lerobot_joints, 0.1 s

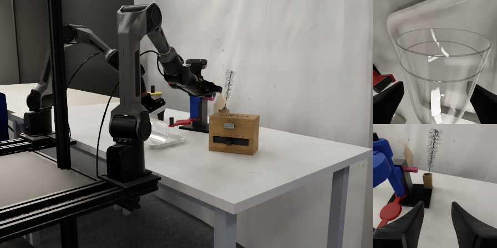R joints 15 96 -46 8 -23 -5, 437 -133 180, 89 29 -36, 31 -95 -1, 40. L joints -62 114 -74 31 54 19, 286 14 55, 40 16 -90, -91 14 -38, 98. Camera -523 -1103 349, 65 73 -20, 75 -66 0
{"right_j1.pos": 15.3, "right_j2.pos": 95.5, "right_j3.pos": -46.2, "right_j4.pos": 7.6, "right_j5.pos": -23.3, "right_j6.pos": -5.0, "right_grip.pos": 40, "left_j1.pos": -61.8, "left_j2.pos": 113.9, "left_j3.pos": -74.1, "left_j4.pos": 31.1, "left_j5.pos": 53.7, "left_j6.pos": 18.5, "left_grip.pos": 98}

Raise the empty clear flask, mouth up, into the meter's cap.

{"right_j1.pos": 15.3, "right_j2.pos": 95.5, "right_j3.pos": -46.2, "right_j4.pos": 7.6, "right_j5.pos": -23.3, "right_j6.pos": -5.0, "right_grip.pos": 41, "left_j1.pos": -61.7, "left_j2.pos": 114.3, "left_j3.pos": -73.3, "left_j4.pos": 30.9, "left_j5.pos": 53.5, "left_j6.pos": 18.2, "left_grip.pos": 58}
